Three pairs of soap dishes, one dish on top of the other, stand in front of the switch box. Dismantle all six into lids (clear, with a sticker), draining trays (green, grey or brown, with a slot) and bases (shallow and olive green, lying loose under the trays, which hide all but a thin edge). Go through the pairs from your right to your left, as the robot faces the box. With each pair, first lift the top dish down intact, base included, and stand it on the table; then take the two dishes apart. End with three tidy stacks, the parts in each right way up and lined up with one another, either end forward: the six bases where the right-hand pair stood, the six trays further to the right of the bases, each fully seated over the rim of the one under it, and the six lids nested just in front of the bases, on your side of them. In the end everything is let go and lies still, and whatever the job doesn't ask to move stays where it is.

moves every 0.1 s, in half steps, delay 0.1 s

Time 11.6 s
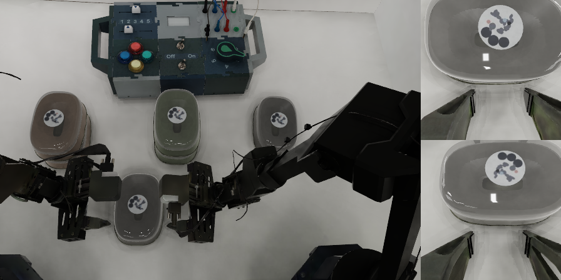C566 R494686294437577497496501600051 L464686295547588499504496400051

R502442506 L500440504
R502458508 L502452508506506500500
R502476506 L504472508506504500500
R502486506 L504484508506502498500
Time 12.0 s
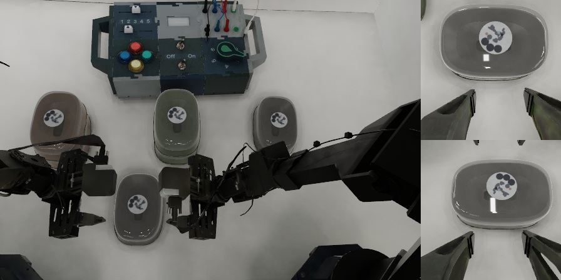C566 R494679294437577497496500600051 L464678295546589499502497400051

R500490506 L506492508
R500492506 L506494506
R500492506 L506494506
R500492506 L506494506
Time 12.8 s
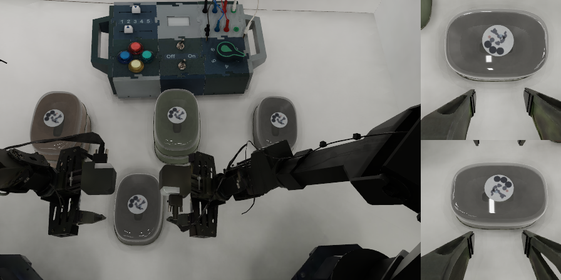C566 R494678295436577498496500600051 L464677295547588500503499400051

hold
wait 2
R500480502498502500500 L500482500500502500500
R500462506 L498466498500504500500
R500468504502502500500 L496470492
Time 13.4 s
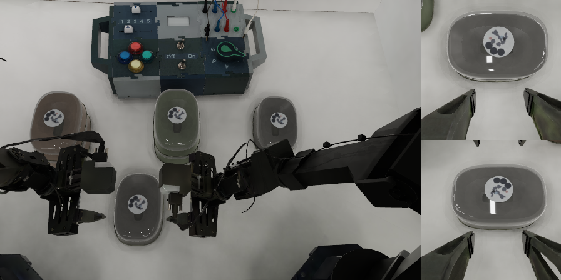C566 R495674295436577498498501600051 L464673295547588500501499400051

R502486500504502498500 L493484484500506502500
R500496498 L493494486
R498500496 L493500488
R496500492 L495504490
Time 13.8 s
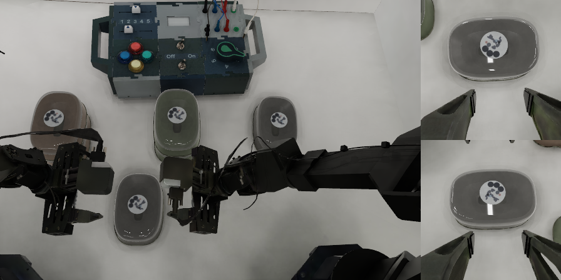C566 R495673296437577500500500600051 L464671295547588500498501400051

R496500492 L497504490
R496500494 L496504492
R498500496 L494506492496496500500
L496504494
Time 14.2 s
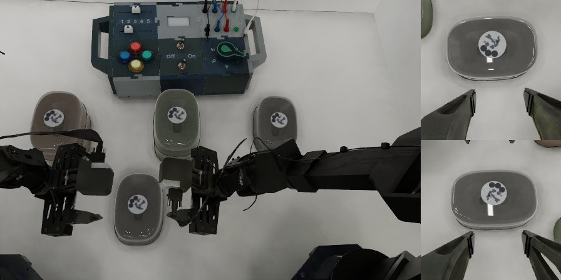C566 R495673296437577500500500600051 L464672294547588499498500400051

L496502496
hold
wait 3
R498500498 L500502498
R498500496 L498502496
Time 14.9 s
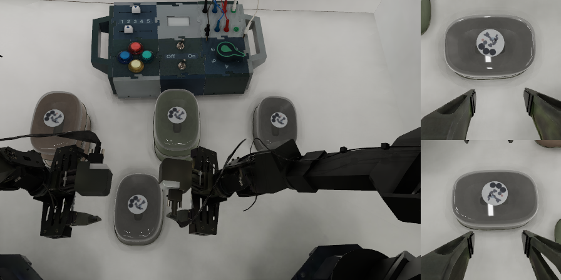C566 R495673295437577500499500600051 L463672294547588499500499400051

L498502496
hold
hold
hold
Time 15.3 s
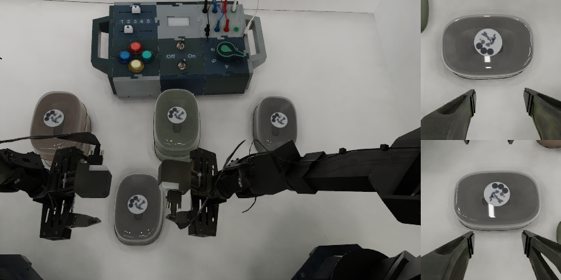C566 R494673295437578499499500600051 L463672293547588499500499400051

hold
R492516502500498502500 L511518513500498500500
R484530503 L521538523
R488554499 L519554521
R490564501 L513562513
R494546502 L508542508
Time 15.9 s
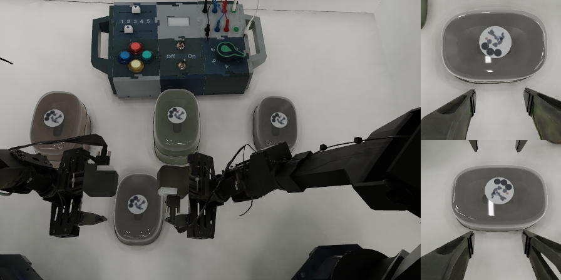C566 R494680294437577499497500600051 L465681295547588499500499400051

R494522504 L508518506
R496508504 L508502506
R496506504 L508500502
R496504504 L508500502
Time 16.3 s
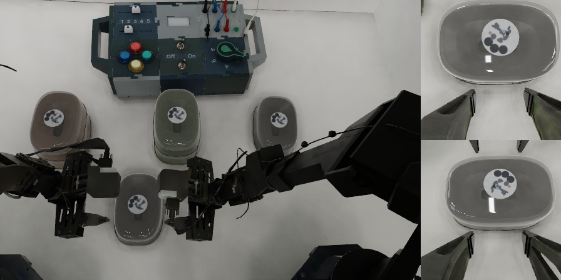C566 R493683294436577499498500600051 L465683296547588499502498400051

R496502504 L506500502
R490502501 L512500505
R482500503 L518500505
R478496501500498504500 L522498501
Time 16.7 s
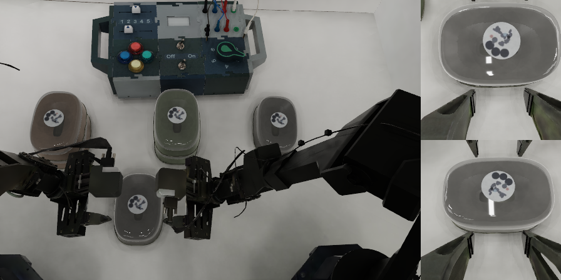C566 R492683295436577499498500600051 L467683296547588499500499400051

R476492499 L520496499500500498500
R482490499500500504500 L516496499
R482486501 L516494497
R482478499504498506500 L516486499500502496500
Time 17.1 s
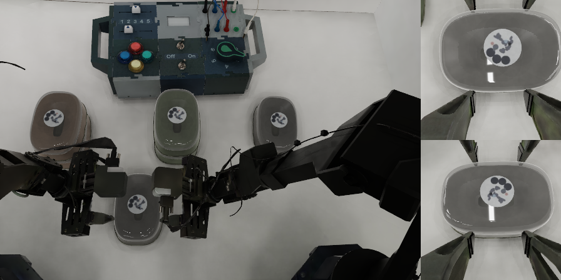C566 R491683295436577499498500600051 L467683296546589500501499400051

R482472501504496506500 L514480501502502496500
R490454501504498506500 L524462499502504494500
R498438500502498506500 L534446496500506492500
R544446500502498506500 L582450498500506494500
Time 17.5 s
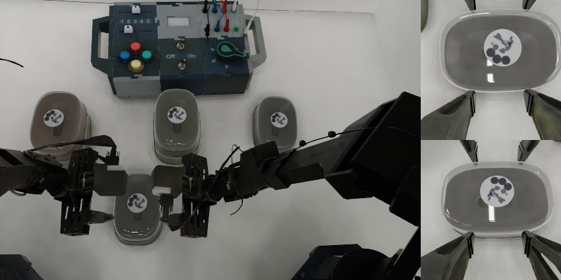C566 R492679295436577498498500600051 L468679296547588500502499400051

R588460505502498506500 L626464503500504494500
R628478507 L664472507502506494500
R644484507 L682476505504506494500
R652490504498498504500 L690478506504504494500
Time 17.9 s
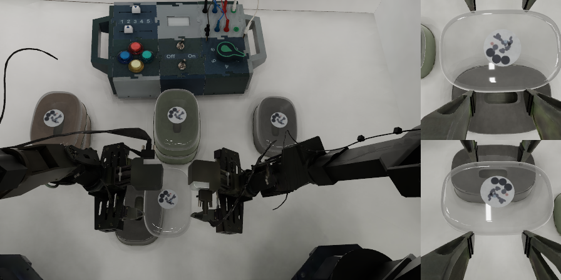C566 R513676297436577499497500600051 L489676298547588500502498400051

R654494500 L696478504504504494500
R652500500496498504500 L696478502504506492500
R652504500494498504500 L696478502506506492500
R648510498494498506500 L694482500507506490500
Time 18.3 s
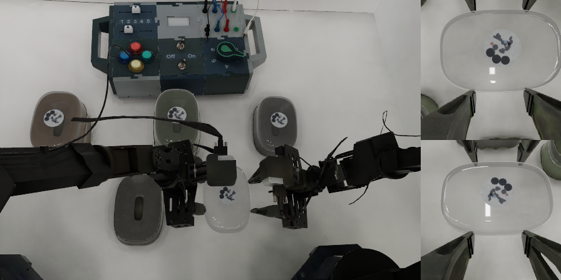C566 R542676300436577498497500600051 L518676300546589500503498400051

R646516498494496506500 L692484500507506490500
R608538494494498504500 L652506498507504490500
R575556492 L616524498505502490500
R532558492 L572530498504502492500
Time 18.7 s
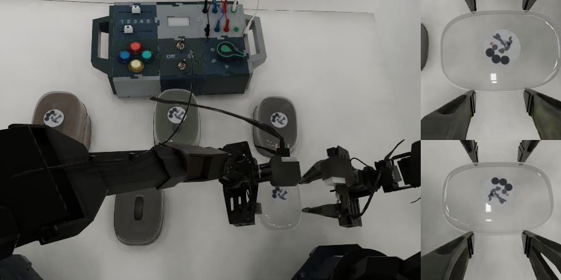C566 R564682301435576497496501600051 L541682302546589500503499400051

R508552494498500502500 L544524498504502492500
R498532494 L524508499504502494500
R498514494 L518492503504500494500
R506504492498502500500 L506480506504500494500
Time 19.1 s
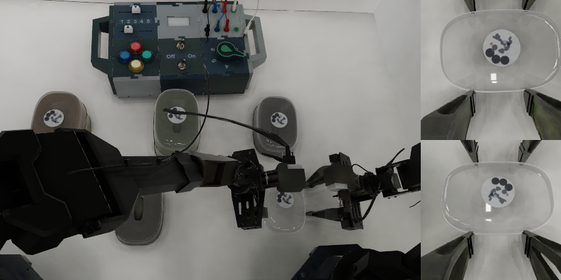C566 R566689301435576497496501600051 L543689302546589500503499400051

R516502493 L491478510504500496500
R518484493 L485464511
R518466495500502498500 L489444513502496496500
R512464499 L491446514502496496500
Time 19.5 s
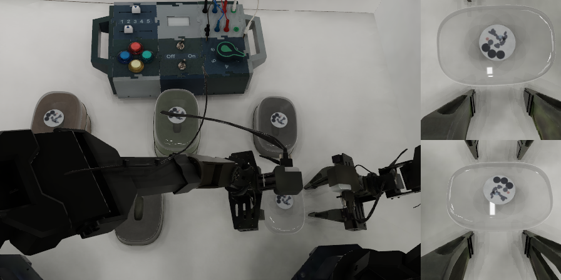C566 R569687301435576497495500600051 L541687301545589500501499400051

R504474496500502500500 L492460508500498500500
R500486494 L496472506
R500494492 L499474510
R502496494 L503472512504498494500
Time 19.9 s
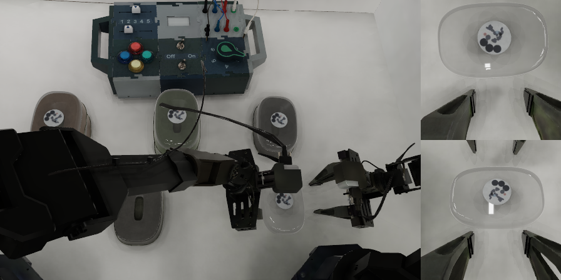C566 R569684301435576497494500600051 L539686300543590498501497400051

R500496494 L505470512504496494500
R500496496 L505470512504496494500
R500498494 L505472512504496494500
R500498494 L503480510
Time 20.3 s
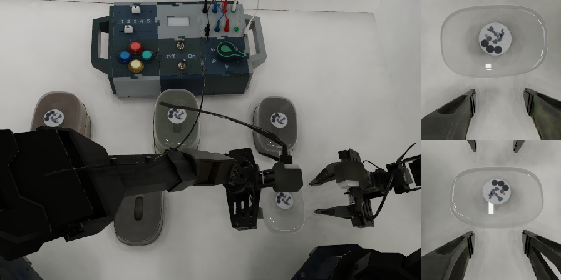C566 R570683301436576497495500600051 L540684301544590499501499400051

R500498494 L502488508
R498500496 L500494506
L500496504
hold
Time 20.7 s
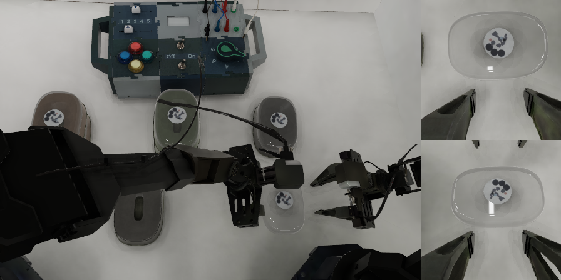C566 R570683301435576497496500600051 L540682302545589501503499400051

hold
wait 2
R501474512 L505466512
R503450524 L509432522498500498500
R504434572502498494500 L507420566500502494500
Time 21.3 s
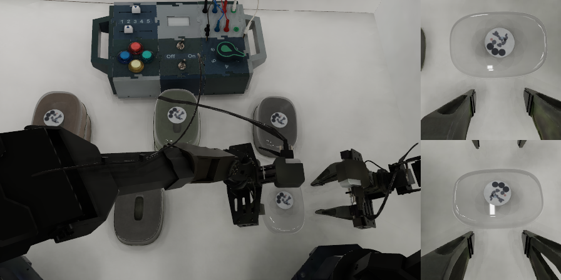C566 R570678303435576497499502600051 L540676304545589499503498400051

R502430614503496490500 L501428602503502490500
R497448642505494488500 L491458634503500490500
R494468654505494490500 L490478646501500488500
R496484658505494490500 L493502640499500490500
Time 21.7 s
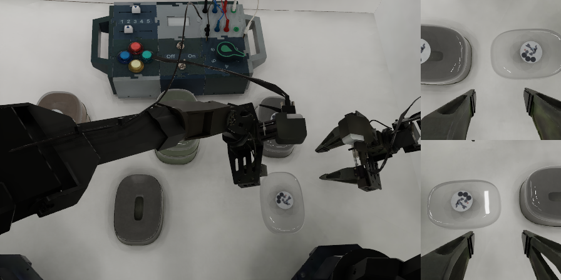C566 R570671322439580497499503600051 L539668323550586501502499400051

R496492658505496490500 L493510636498500492500
R496506620504496492500 L495524598498500492500
R494518582504496494500 L497536566500500494500
R496516546504496496500 L500530530
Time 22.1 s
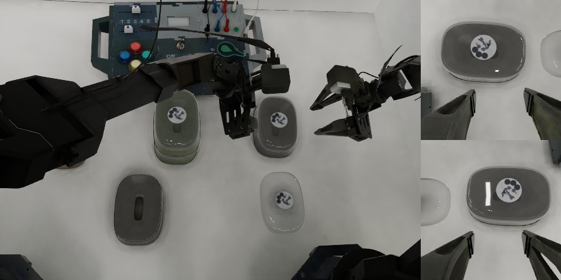C566 R569672343443582496497503600051 L536672343554584501504499400051

R497506528 L507518510
R497498520 L510508503
R497498518 L508506500
R497498518 L508508498
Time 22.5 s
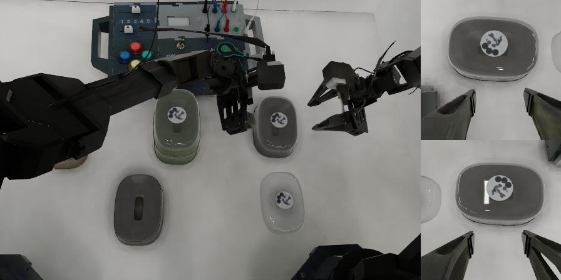C566 R569673344444582496497503600051 L537672344554584501503499400051

R497496518 L508508498
R495498512 L508504500
R498498506 L504502500
R500498504
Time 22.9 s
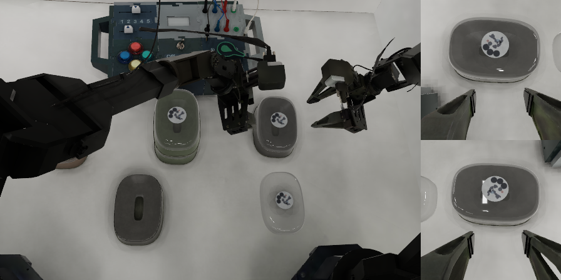C566 R569673345444583497496501600051 L537673344555584501503499400051

hold
hold
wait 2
R492514494500508500500 L508514506500508500500
R485526487500514500500 L515528513500514500500
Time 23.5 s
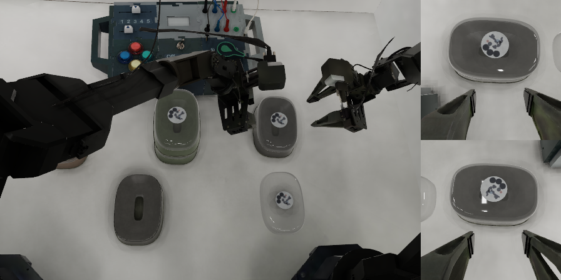C566 R569673346444583498497500600051 L538674344555584500501499400051

R485550483498512500500 L515550511498512500500
R487568483498508500500 L510564507498506500500
R493550486 L504546506
R497526488 L500520506
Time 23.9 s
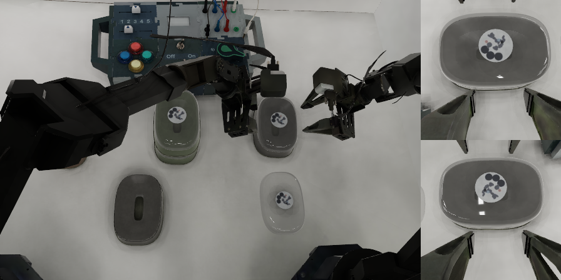C566 R567682345445583502505500600051 L540683345554584495495498400051

R497508490 L500500506
R497506488 L498500504
R497504490 L498498504
R497504490 L498500504
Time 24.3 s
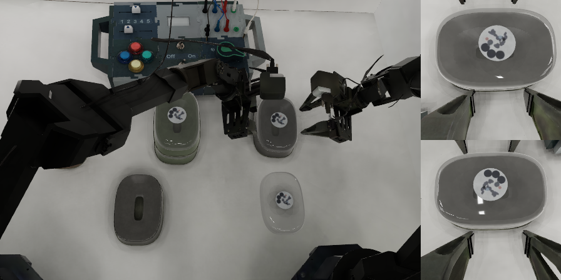C566 R567682345444583502505500600051 L540684345555584496495498400051

R490504491 L506500502
R484502493 L514500499
R478500497500498502500 L525496489500502498500
R476498497500496502500 L531492482500504498500
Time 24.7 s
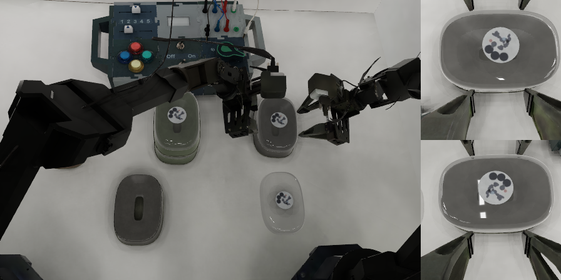C566 R565683344444583502504501600051 L541684346555583496495499400051

R484496499 L527492479
R486496497 L525492477
R486488499 L527480479
R486480501 L529470481502504496500
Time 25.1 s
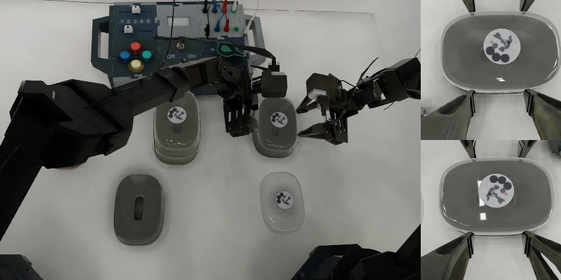C566 R565683344444583502504501600051 L541684346555584496495499400051

R484466493 L532452468502506496500
R481452485502494502500 L537432452502506494500
R487458443502494502500 L537432408500502494500
R493470402500494502500 L539444368500498494500
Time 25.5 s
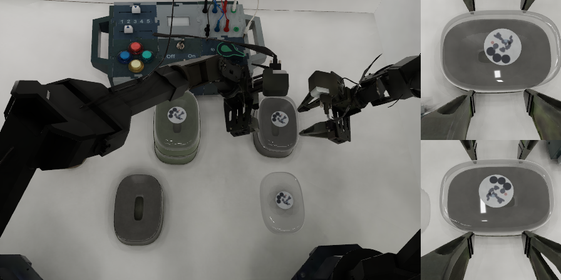C566 R564678341444583501503500600051 L541679343554584496496498400051

R499484366498492502500 L541458330500498494500
R496494350498490504500 L538466318500496494500
R494502343498490504500 L534476317500496494500
R492508341496490504500 L529484321502496494500
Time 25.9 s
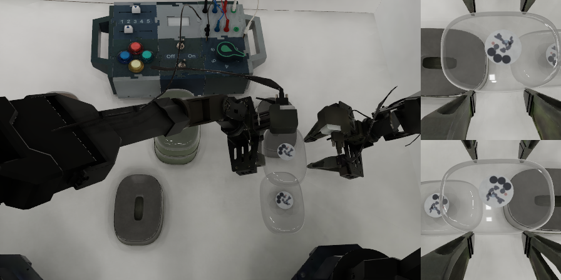C566 R566676317444583499498500600051 L543677318555584499500498400051

R488528379494494504500 L521512361500498496500
R486546413494496504500 L513544397500500500500
R487552451494498504500 L511546438
R489548473494500504500 L510548460
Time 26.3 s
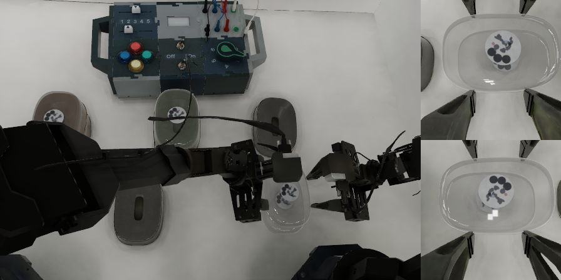C566 R567683302444583497495500600051 L543683302555583501503499400051

R491528484494500504500 L505532474498502502500
R493512488 L501518478
R504504492498500502500 L493504488500500500500
R514502495 L482500495
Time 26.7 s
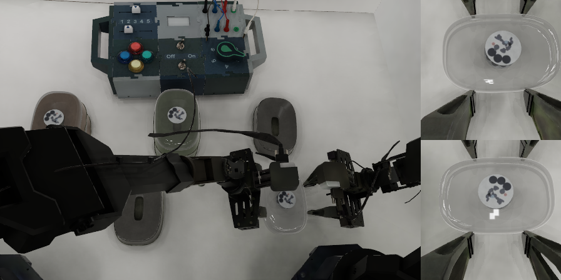C566 R567686301444583496495501600051 L543687302555583501503499400051

R518484497500500500500 L480482495
R522466501 L478464497
R514466503 L486462499
R508474500 L492474502
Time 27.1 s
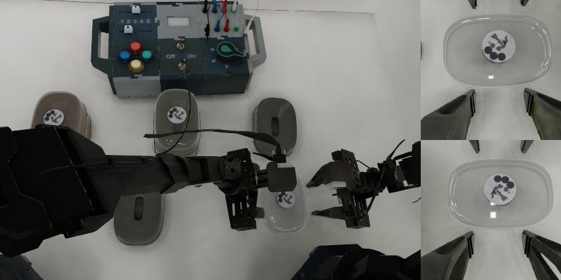C566 R569683301444583496494501600051 L541683301555583501503500400051

R504486500 L494486500
R504494498 L494490498
R504498498 L494492500
R504498498 L494492500
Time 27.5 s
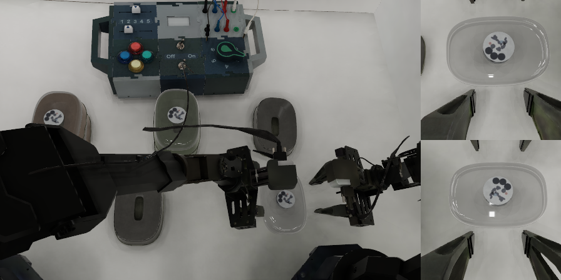C566 R569681301444583496494500600051 L541682301555584501503500400051

R504498498 L494494500
R504498498 L494494500
L496496498
L496498498
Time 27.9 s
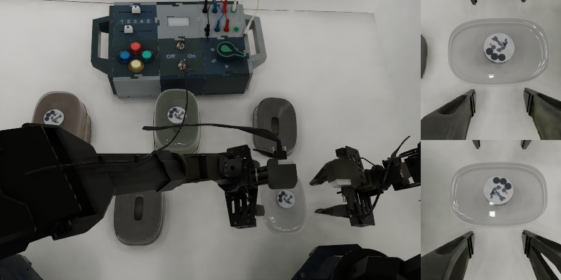C566 R569681301444583496494501600051 L541681301555583501503500400051

L496500500
hold
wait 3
R502480506500510494500 L498470504500488506500
R503460514501522490500 L495438510499480512500
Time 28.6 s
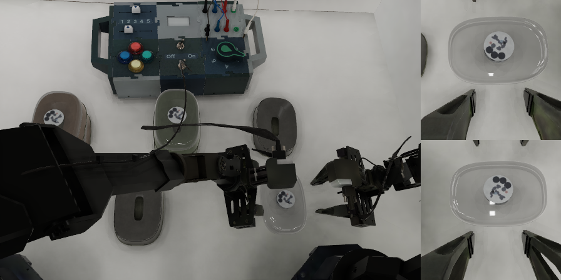C566 R570680301445584498497501600051 L540680302553585502508498400051

R501456528501536482500 L489428519501472520495
R498460538499546476500 L483430525503468524495
R493470550499550472500 L476446529501462526494
R493478558497550472500 L474456533499460526500
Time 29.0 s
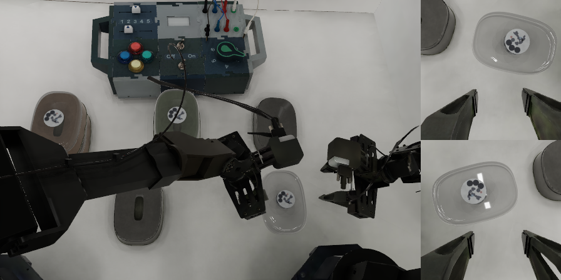C566 R571672308459590511528501596051 L534670306538592510535496406045

R491488562495552474500 L474466533497458524495
R492490568497552476500 L474470533497456520500
R490494572499550480500 L476474533495454514495
R488500569501550484500 L478478533495452512500
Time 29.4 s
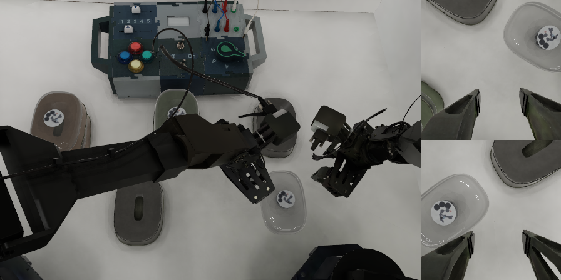C566 R570671317478596518562500579051 L528666311521597515562499421039

R484504569501550488500 L480480539498450506495
R482504571503550490500 L480484541500450504500
R478504573504550492500 L482488539502450500495
R474504575506550494500 L484490539504450500500
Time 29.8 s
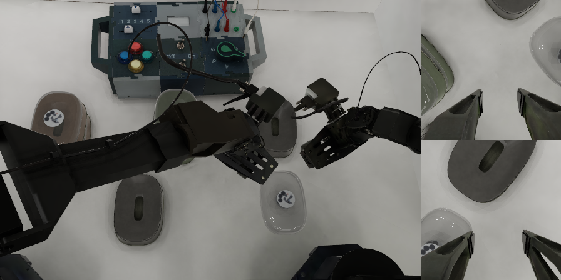C566 R568672327491597522587497550051 L523663316511598519584501446034

R472504577510548497500 L488492539508450498494
R470504577514548497500 L488496539510450497500
R466508574516546497500 L486506539512452499495
R464510570516542495500 L488510537514454499500
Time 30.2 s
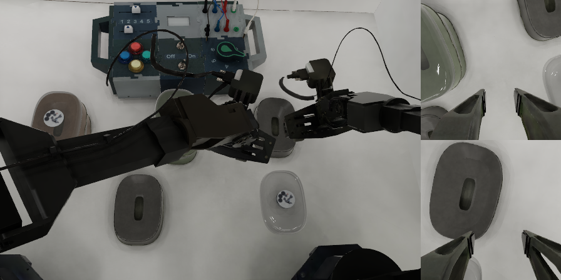C566 R565674338502596527599494513051 L520661322505596526597501478028

R469516552514528495500 L491518528512466501500
R476522533512516495500 L493522520510476503500
R483514523508504496500 L499520512506490502500
R485506517506496498500 L504516504
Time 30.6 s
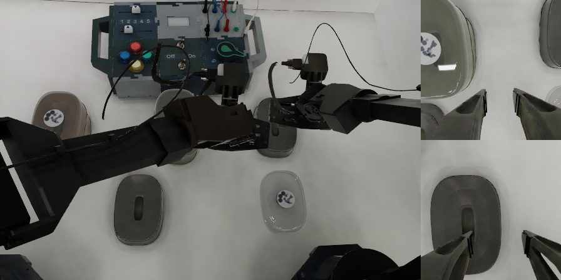C566 R562677343511594531599491494051 L518663325500594533600501497026

R485498515504494500500 L504514500
R485498513504494502500 L504512500
R483496513504494502500 L504512498
R485498513504494502500 L504512498
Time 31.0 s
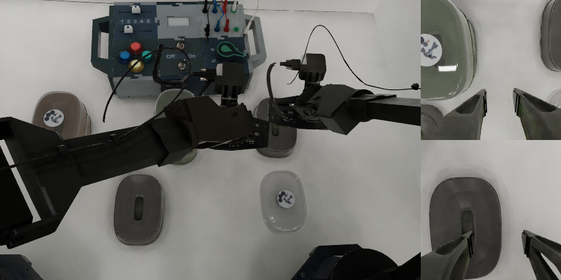C566 R562677344510594532599491495051 L518663326500594533600501497026

R487498509 L504510500
R492498508 L504504500
R496498504 L506500500
L506498500
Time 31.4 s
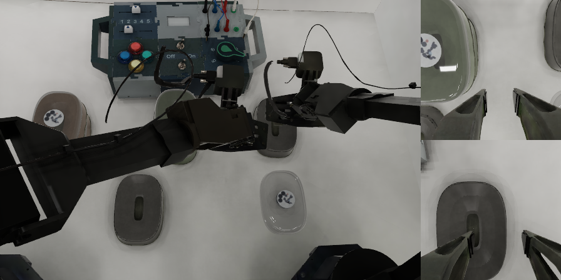C566 R561677345510594533600491496051 L518664326499594533600502496026

hold
hold
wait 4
R500520498
R498538498500502500500
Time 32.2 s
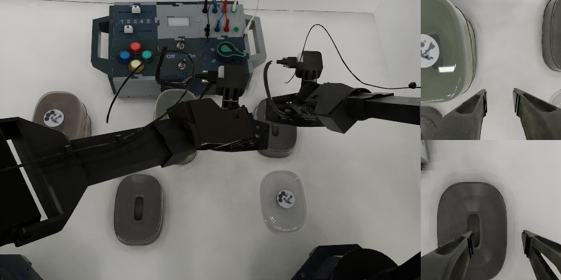C566 R561678345509594533600491497051 L518664326500594533600502496026

R498548498
R500546496
R502530496
R502514496
